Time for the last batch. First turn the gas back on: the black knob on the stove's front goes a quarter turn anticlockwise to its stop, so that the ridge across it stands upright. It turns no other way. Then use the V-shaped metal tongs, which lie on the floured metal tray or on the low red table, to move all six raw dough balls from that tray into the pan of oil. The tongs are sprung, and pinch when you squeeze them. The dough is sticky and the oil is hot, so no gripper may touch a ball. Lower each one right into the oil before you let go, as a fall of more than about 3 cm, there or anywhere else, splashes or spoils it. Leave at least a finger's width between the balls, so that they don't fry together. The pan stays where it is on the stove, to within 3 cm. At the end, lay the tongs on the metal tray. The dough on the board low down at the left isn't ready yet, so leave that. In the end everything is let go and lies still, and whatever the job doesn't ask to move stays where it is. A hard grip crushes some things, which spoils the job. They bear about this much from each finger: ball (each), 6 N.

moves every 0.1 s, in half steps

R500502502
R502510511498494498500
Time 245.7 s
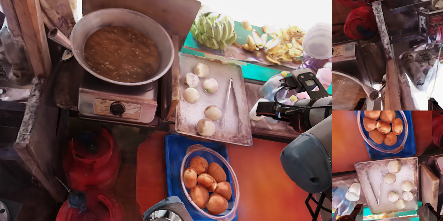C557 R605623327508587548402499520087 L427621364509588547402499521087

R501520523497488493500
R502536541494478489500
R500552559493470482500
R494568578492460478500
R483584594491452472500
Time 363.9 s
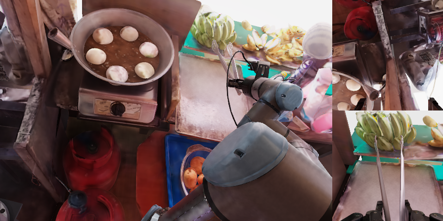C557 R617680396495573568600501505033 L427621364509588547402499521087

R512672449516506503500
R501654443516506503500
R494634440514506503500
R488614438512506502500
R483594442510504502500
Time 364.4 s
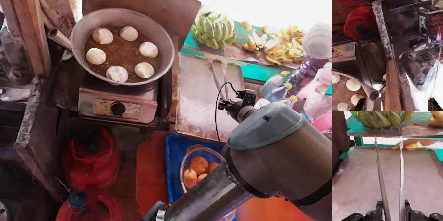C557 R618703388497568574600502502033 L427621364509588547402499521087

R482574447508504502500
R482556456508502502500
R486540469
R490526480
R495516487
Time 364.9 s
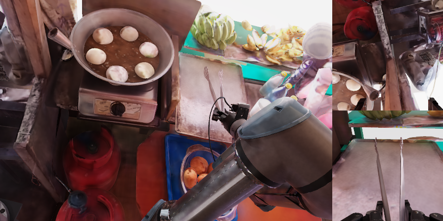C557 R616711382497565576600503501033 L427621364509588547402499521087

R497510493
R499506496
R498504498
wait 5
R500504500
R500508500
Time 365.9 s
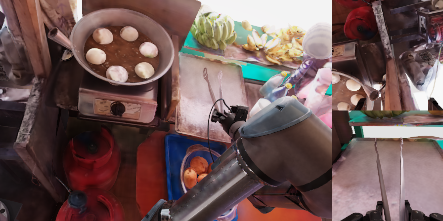C557 R615712381497565576600503501033 L427621364509588547402499521087

R500516500502500498500
R500524500
R500530500
R500534500504502499500
R500536500
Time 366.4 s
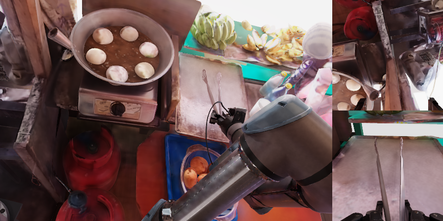C557 R615716381498564577600502501033 L427621364509588547402499521087

R500536500
R500532500504502501500
R500526500
R500518500
R500510500
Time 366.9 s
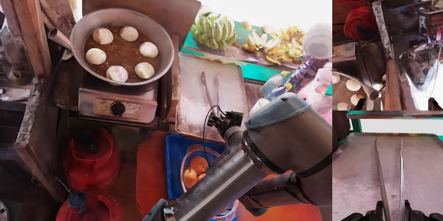C557 R615720381498562578600502500033 L427621364509588547402499521087

R500506500502500500522
R500502500502500500522
R500500500500500500522
R500500500500500500521
R500500500500500500506
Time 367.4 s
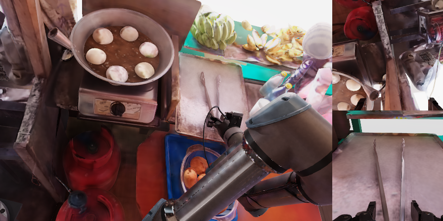C557 R615721381498562579600503500055 L427621364509588547402499521087

hold
R501488496
R500476492
R502452482500500500507
R501430474500500500507
R502406462500500500520
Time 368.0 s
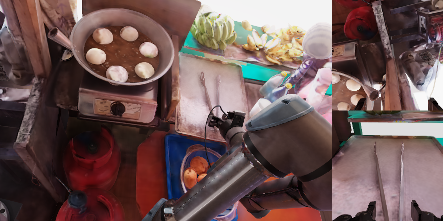C557 R615717380498562579600503500055 L427621364509588547402499521087

R502386451500500500520
R501372443500500500526
R501364435500500498525
R500376441500498498514
R499392447500498498513
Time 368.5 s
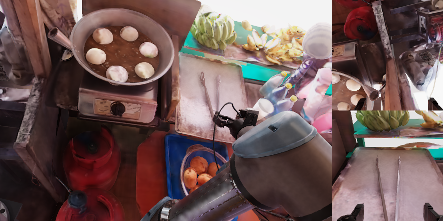C557 R616699372498562578600503500086 L427621364509588547402499521087

R497424463
R499452475
R499474485
R499488494
R498494498
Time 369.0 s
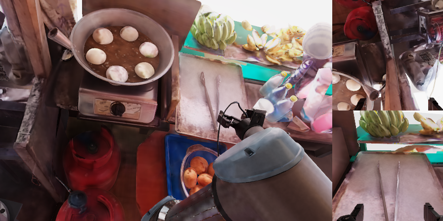C557 R616690367498562579600502501087 L427621364509588547402499521087

hold
hold
hold
hold
hold
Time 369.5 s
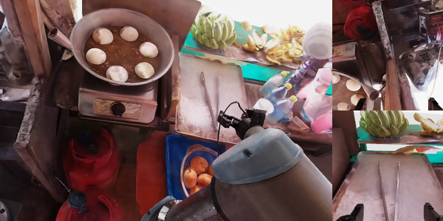C557 R616690367498562579600502501087 L427621364509588547402499521087

hold
hold
hold
hold
hold
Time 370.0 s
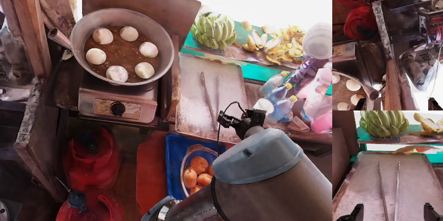C557 R616690367498562579600502501087 L427621364509588547402499521087

hold
hold
hold
hold
hold
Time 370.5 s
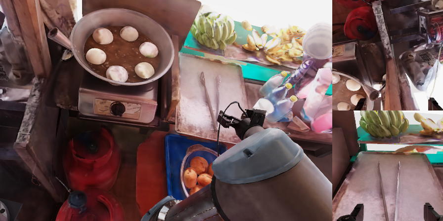C557 R616690367498562579600502501087 L427621364509588547402499521087

done
